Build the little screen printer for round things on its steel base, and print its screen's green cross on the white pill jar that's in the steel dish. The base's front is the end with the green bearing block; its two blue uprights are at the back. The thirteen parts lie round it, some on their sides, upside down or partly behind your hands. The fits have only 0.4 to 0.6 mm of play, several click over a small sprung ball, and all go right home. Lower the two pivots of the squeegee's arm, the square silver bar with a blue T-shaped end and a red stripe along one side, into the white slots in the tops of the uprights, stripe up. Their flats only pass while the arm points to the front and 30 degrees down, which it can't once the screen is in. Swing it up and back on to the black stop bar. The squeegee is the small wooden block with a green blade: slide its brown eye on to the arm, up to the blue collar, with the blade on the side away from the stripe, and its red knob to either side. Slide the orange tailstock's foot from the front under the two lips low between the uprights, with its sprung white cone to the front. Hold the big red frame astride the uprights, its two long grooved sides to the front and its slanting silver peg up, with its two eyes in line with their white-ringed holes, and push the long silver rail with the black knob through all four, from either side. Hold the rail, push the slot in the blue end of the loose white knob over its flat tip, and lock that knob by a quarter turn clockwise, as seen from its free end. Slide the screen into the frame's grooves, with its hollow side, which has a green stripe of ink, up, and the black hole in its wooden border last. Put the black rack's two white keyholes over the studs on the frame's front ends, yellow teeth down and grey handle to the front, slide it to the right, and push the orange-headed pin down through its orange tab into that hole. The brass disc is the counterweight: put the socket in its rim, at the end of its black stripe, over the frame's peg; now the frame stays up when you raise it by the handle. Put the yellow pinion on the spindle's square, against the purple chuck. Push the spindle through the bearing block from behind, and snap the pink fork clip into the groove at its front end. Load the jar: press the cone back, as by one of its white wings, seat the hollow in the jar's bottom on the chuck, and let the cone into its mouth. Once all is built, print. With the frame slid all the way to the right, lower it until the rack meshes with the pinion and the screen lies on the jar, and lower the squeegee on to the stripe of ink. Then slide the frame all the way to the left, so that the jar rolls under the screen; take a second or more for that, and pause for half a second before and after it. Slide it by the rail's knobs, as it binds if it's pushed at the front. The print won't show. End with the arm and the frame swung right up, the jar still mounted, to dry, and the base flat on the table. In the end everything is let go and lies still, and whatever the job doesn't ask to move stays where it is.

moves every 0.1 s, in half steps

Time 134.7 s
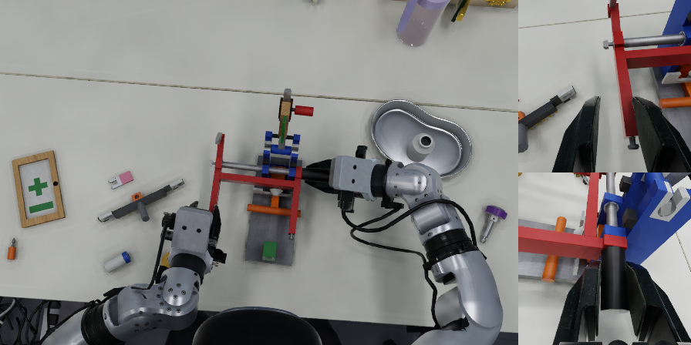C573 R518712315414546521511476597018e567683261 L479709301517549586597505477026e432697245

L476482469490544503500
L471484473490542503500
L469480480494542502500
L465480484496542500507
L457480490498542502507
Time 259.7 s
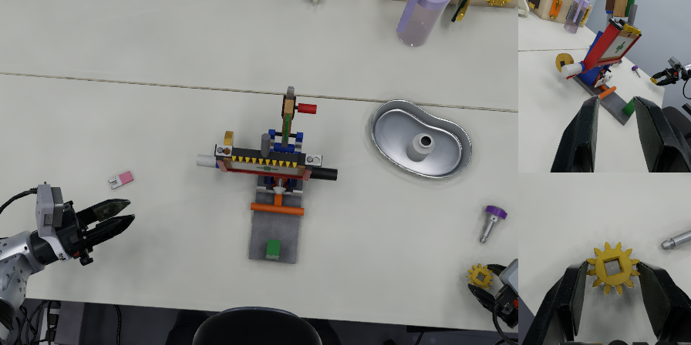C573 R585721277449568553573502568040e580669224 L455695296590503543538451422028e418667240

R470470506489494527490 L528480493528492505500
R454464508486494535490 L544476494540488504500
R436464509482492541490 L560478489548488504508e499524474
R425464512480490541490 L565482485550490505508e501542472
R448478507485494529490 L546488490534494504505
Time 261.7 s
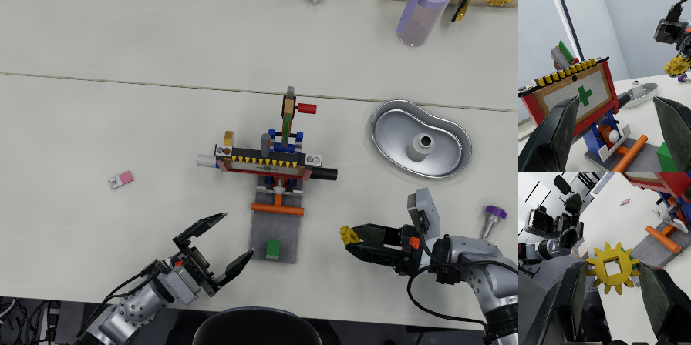C573 R529698288403514521525572565040e579675238 L495693288579470553561537430060e431698231

R444484505491494514490 L538496494518498503500
R444484505494496508490 L522498493508500500500
R434482507496496506490 L510498494
R422474508498494508490 L508494494
R444482503498496504490 L510492494500504494500
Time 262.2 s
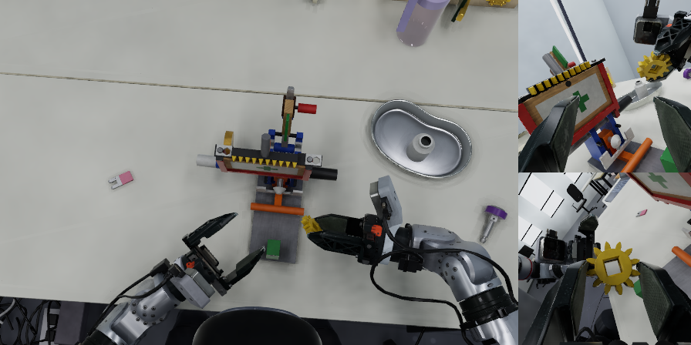C573 R516695290402508519519576562040e577681243 L497694289579469553561542433060e434700231

R454486500 L510490492500504494500
R456486502 L508492494
R454482502e481528523 L504494496
R462486502e481528519
R470486502
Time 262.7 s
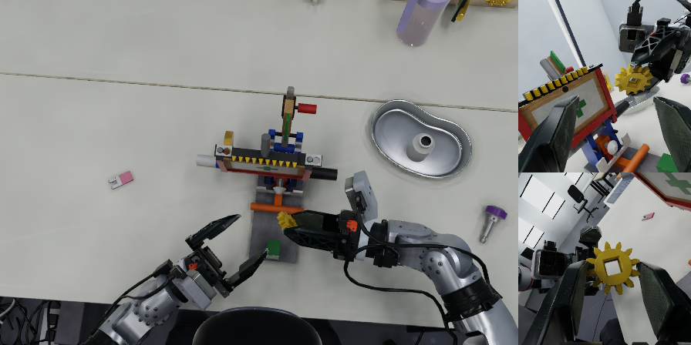C573 R508693292402509519519577561040e574685246 L498693288580468551561541432060e434701232

R476484501
R476486499
R476486497
R474488497
R474488497e483520515
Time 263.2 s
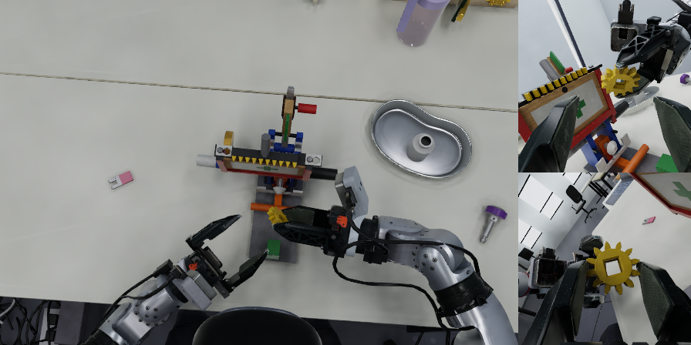C573 R505692293402509519519577561040e573687248 L498693288580468551560541432060e434701232

R480490495502494502490e485518511
R490490497
R496496498
R496494498
R494494498
R494494498
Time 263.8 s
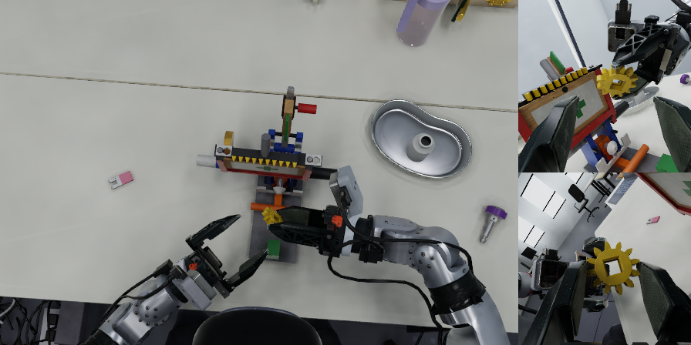C573 R503691292402508518518577561040e571689249 L498693288580468551561541432060e434701232

R494494498
R496496498
R498498498
hold
hold
L512496507498498498500
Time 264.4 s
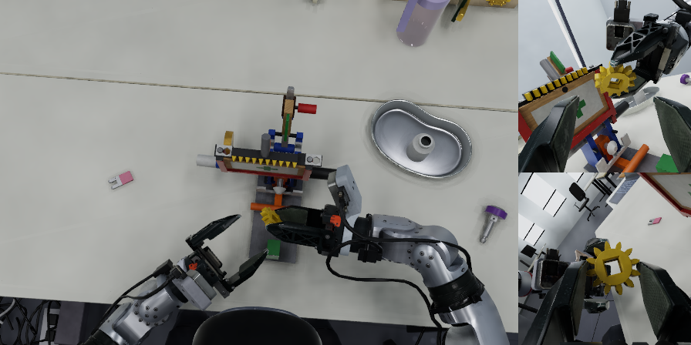C573 R503691292402508517517576562040e571689250 L499693288579468551561541432060e434701232

L523492515498496498500
L521494513
L519498511498496500500
L520498509
L520496509500496500500
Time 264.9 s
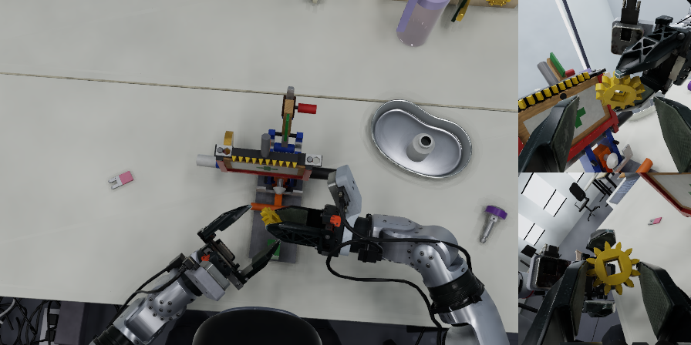C573 R503691292402508517517576562040e571689250 L503691291577466555564537433060e438703234

L516500507
L514500507
L514498507
L510500505
L508500504
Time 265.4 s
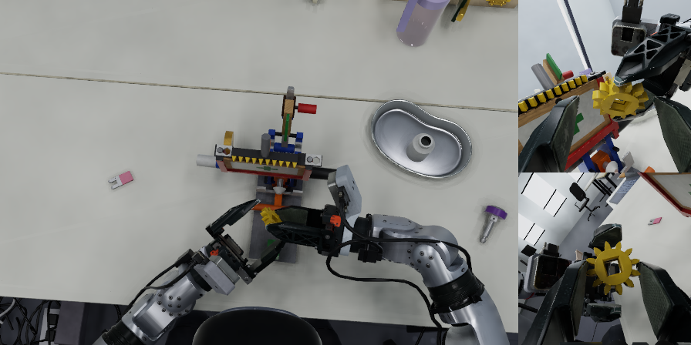C573 R503691292402508517517576562040e571689250 L505691293576467555565537433060e440705235

L508498504
L508498502
L508498502
L506498500
hold
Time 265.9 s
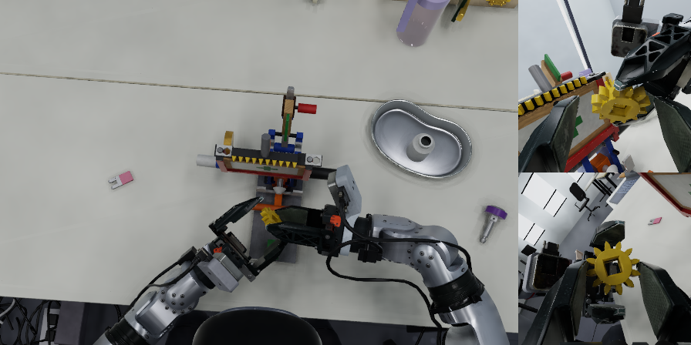C573 R503691292402508517517576562040e571689250 L506690294576467555565537433060e440705236

L502500498502500502460
L502500498502500502460
L502500498502500502460
L500500500502498500461
L500500500500498500461
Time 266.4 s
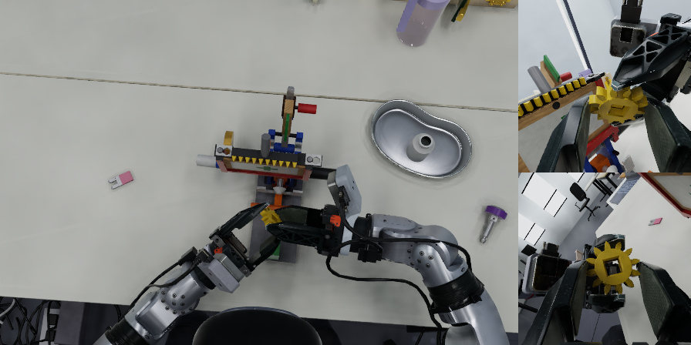C573 R503691292402508517517576562040e571689250 L507690293576467555565537433039e440705236

L500500500500500500461
hold
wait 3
R500500500498502500514
R500500500498500500514
R500500500498500500512
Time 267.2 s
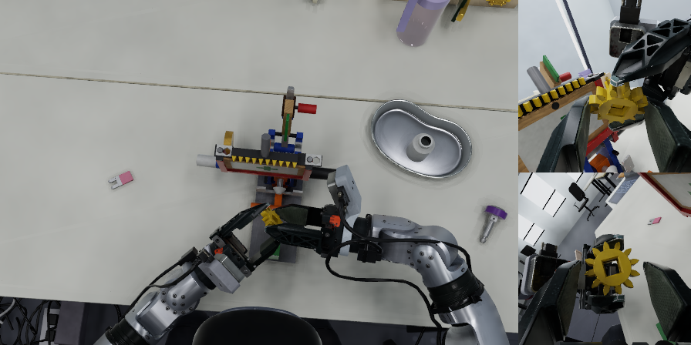C573 R503691292402509517518577562052e571689250 L507690293577467555564538433039e440705236

hold
hold
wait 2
R504498500
R508498500
R510498499502500500500
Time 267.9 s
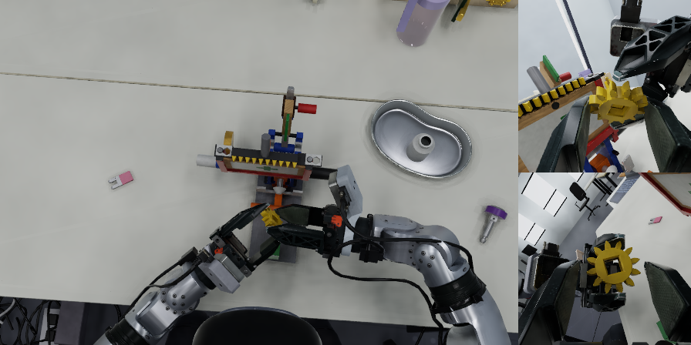C573 R503691292402508517517577562053e571688250 L507690293577467555564538433039e440705236

R512498499
R522500497
R530502496e505502484
R532500496e503504486
R520500501
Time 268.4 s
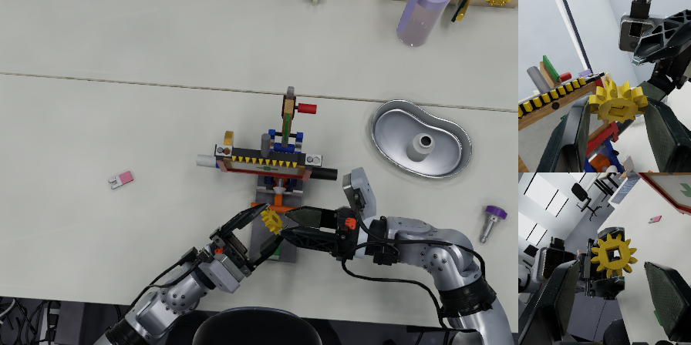C573 R508690291402507517516577562053e572688247 L507690293577467555564538433039e440705236

R518500501
R518502499
R520504499
R520502499
R520502499
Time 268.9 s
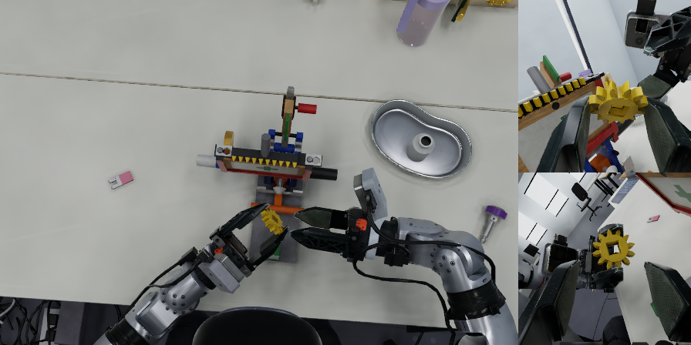C573 R511689291402507517516576562053e573687246 L507690293577467555564538433039e440705236

R516504499e500506494
R510504501e496508496
R506504502
R506506502
R504504502
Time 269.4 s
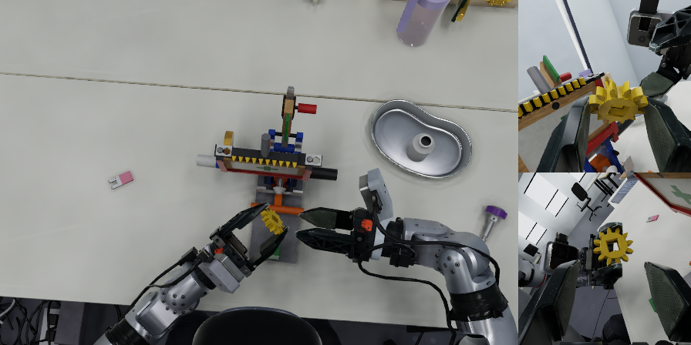C573 R513689290402507517516576563053e573687245 L507690293577467555564538433039e440705236

R502506502
R502504502
hold
hold
hold
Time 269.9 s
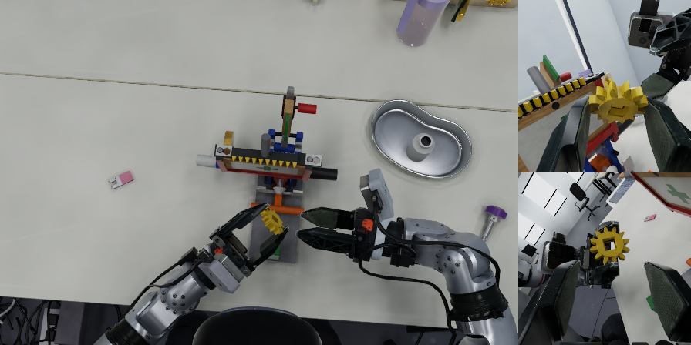C573 R513689291402508517517576562053e574687244 L507690293577467555564538433039e440705236

hold
R520500497504504500500
R542500496508510498500
R564502497516516495500
R574498498522518497500
R568498501522516497500
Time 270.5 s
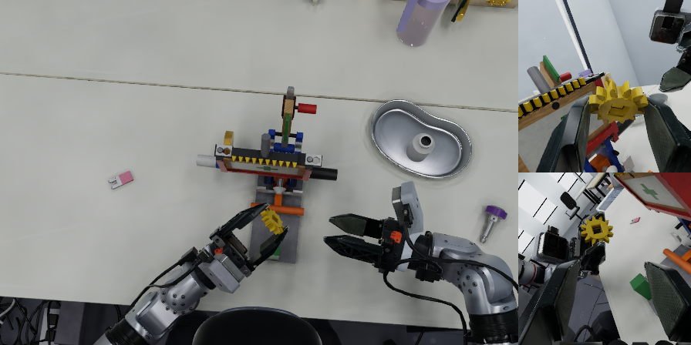C573 R525691289404508527525573564053e576685236 L507690293577467555564538433039e440705236

R570498502524518495500
R576502502524520495500
R574502502520518495500
R574502504522518495500
R578504502522520493500
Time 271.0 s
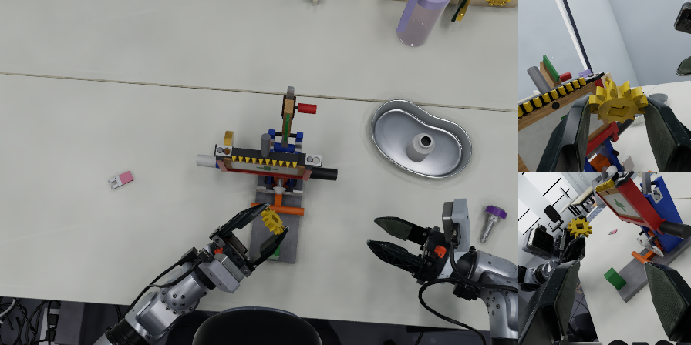C573 R541693289409506542536563569053e577684227 L507690293577467555564538433039e440705236

R574506500520520493500
R574506500522522493500
R576506500526526493500
R554500499525510483500
R528492501523490471500
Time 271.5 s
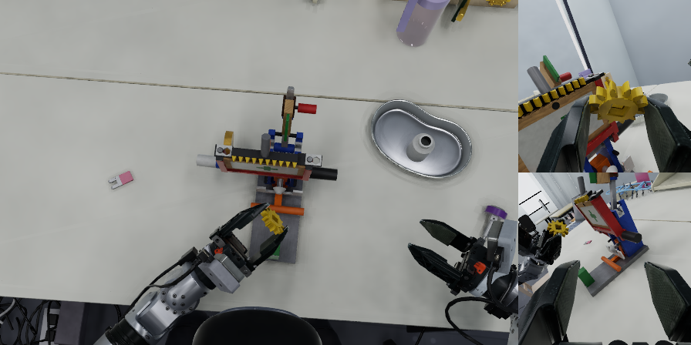C573 R555694289416504554549548573053e576684223 L507690293576467555564538433039e440705236

R512490499518478463500
R508494500516476463500
R508500498514476463500
R510500499514476463500
R512502499512476463500
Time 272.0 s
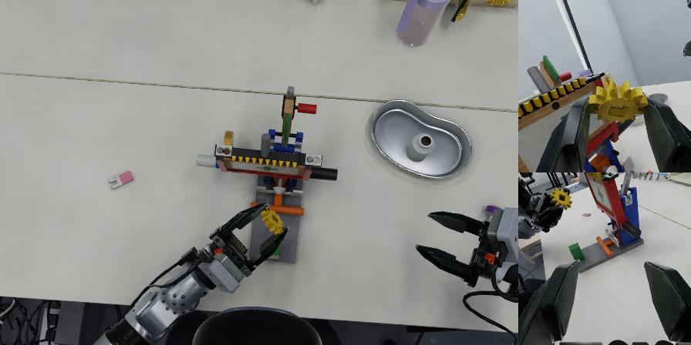C573 R557692289411521539544525586053e579679229 L507690293576467555564538433039e440705236

R514502499512476461500e511460525
R514504499514476461500e509458524
R514504499514474463500
R514504501514474467500
R518508499514476463500
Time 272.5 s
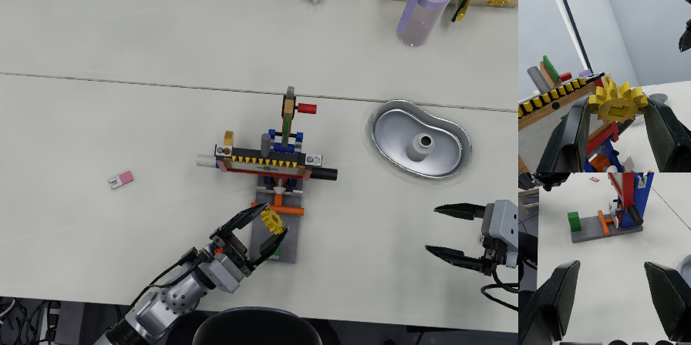C573 R559691290413542526530503595053e580672235 L507690293576467555564538433039e440705236

R520510499514476461500
R518508499514476463500
R518506501514476465500
R518508499512476465500
R522510499512478465500
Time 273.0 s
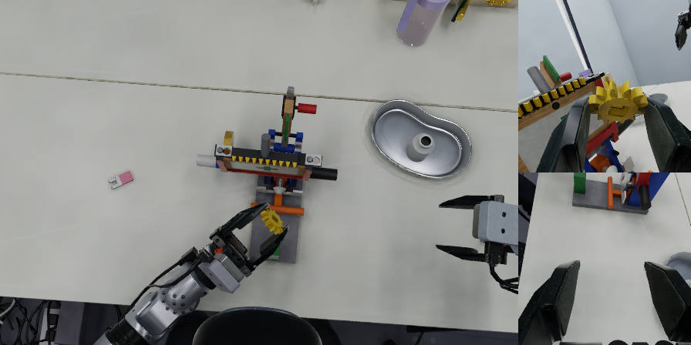C573 R562692291423562516509485598053e580664240 L507690293576467555564538433039e440705236

R524512499512478463500
R526514499512478461500
R526512499512478461500
R528512499512478461500
R528510501512478461500
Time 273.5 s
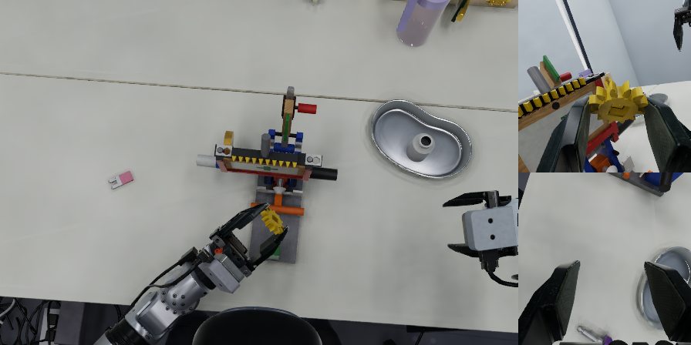C573 R565693291440579511485475596053e580661243 L507690293576467555564538433039e440705236

R530510502514478461500
R530510502514478461500
R528508505516478463500
R526508505516476463500
R524506507516476463500
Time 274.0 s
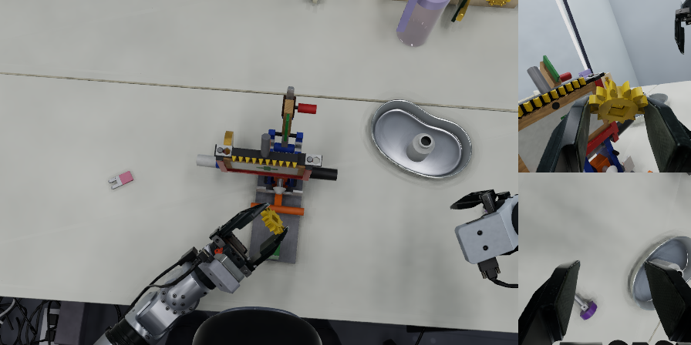C573 R571696292461591511461473588053e579660244 L507690293576467555564538433039e440705236

R526504509518476461500e498478496
R526504509518476461500e498474494
R528512503514476461500
R528520501512476463500
R530512504514476463500
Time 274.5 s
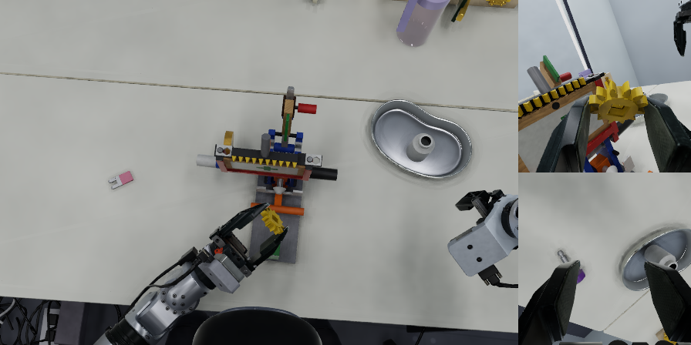C573 R575698294484597519437476574053e579656243 L507690293576467555564538433039e440705236

R530512504514476463500
R528510509516476463500
R530510508518476461500
R533510510518476461500
R535512512518476461500
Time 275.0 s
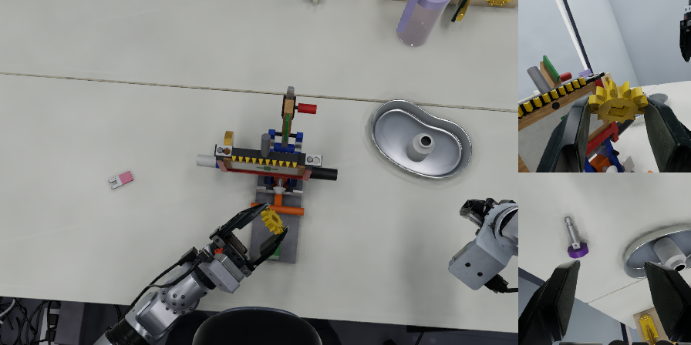C573 R580702295505596529419487558053e579654240 L507690293576467555564538433039e440705236

R535514514518476463500
R545524516516478465500
R551534519514482469500
R543526514509490478500
R537526512505496488500
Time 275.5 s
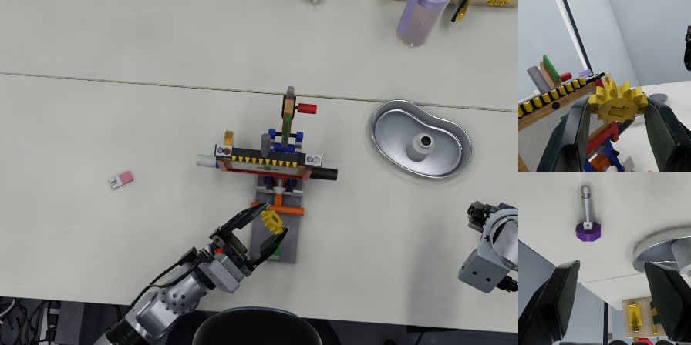C573 R587708298519590540410499544053e579654239 L507690293576467555564538433039e440705236

R534526508502500494500
R536528506
R534522504500502494500
R530518502
R526512503
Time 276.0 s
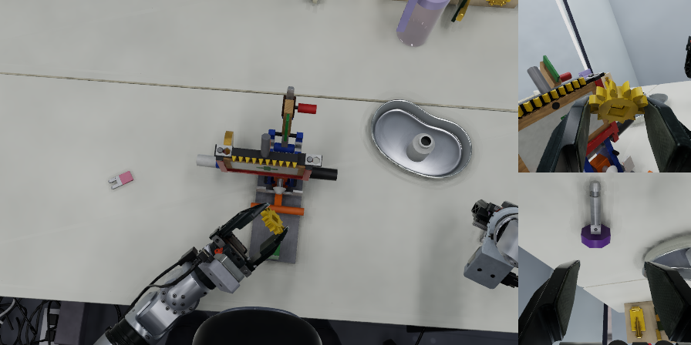C573 R591714300519589541410499544053e580658241 L507690293576467555564538433039e440705236

R524510501
R520510503
R520510503
R520508503
R518502501
